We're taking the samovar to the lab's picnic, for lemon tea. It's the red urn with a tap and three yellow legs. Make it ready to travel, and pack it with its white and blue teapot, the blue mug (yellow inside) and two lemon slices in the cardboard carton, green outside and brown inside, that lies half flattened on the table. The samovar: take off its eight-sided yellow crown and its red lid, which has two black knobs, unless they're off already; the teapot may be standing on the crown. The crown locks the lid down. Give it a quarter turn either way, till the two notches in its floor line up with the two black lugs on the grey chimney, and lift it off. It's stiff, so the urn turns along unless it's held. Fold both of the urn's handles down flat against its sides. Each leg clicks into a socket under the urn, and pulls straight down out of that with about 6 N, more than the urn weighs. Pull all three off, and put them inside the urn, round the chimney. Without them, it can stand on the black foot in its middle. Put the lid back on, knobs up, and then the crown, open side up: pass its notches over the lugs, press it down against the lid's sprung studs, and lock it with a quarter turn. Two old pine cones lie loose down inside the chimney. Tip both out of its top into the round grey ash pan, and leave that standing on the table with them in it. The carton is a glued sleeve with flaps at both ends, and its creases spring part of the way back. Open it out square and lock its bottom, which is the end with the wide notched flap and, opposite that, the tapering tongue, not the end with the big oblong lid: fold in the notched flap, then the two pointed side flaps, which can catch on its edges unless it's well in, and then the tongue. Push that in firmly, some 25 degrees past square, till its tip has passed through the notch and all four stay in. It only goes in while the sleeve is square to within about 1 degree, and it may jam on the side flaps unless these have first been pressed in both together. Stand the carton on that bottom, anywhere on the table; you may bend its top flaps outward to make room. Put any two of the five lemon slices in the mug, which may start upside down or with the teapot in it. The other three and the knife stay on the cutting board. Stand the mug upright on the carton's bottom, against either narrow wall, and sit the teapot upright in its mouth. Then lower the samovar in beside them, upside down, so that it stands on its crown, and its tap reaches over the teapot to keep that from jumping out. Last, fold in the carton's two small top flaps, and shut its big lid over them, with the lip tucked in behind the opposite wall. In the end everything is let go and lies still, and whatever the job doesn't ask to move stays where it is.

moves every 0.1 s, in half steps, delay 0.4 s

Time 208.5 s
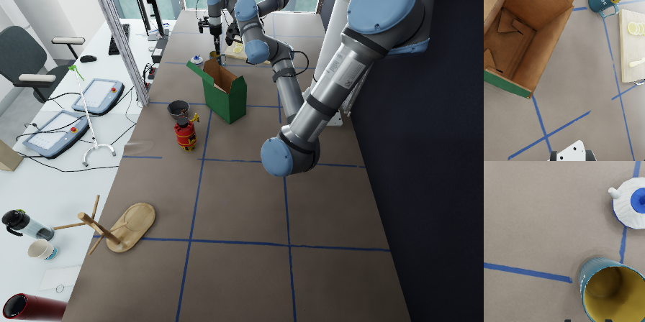C555 R465718613500600500488500599035 L519661504517587547530450581030

hold
R492514498
R482530497
R476548497
R474562495
R480562497
R486560499
R492554498
R496550500
R498536500
R500524500
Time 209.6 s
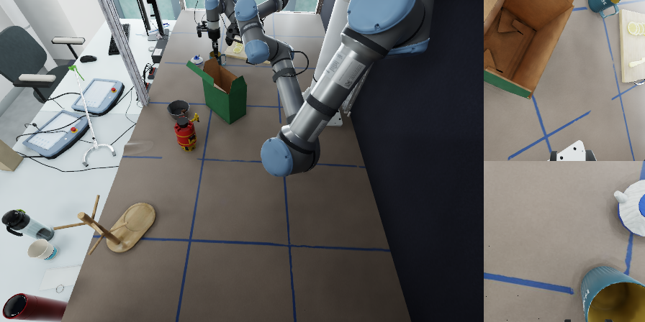C555 R462724612500600500488500599035 L519661504517587547530450581030

R500514500
R500508500
hold
hold
hold
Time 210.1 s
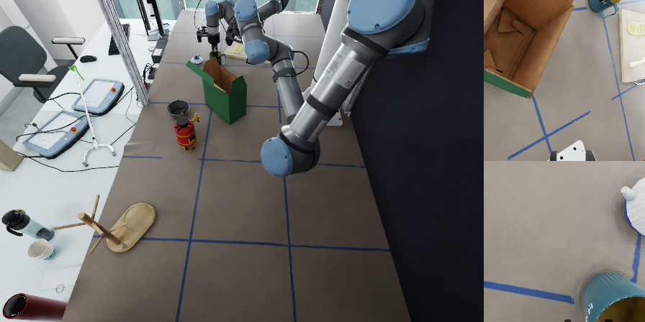C555 R461731612500600500488500599035 L519661504517587547530450581030

hold
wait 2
R500498500500498500465
R500498500500498500465
R500498500500498500465
hold
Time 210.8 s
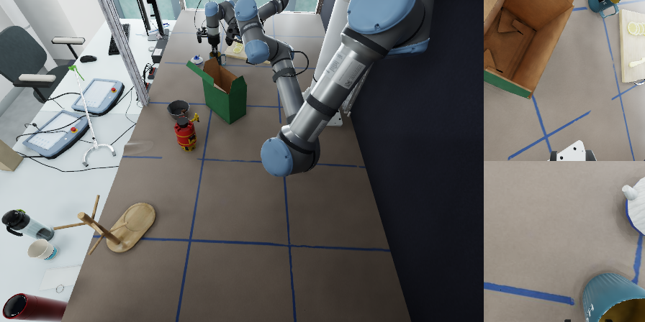C555 R461732612500600500488500599035 L519661504517587547530450581030

R500498500500500500472
R500498500498500500488
R500500500498500500489
R500500500498500500490
R500500500500502500490
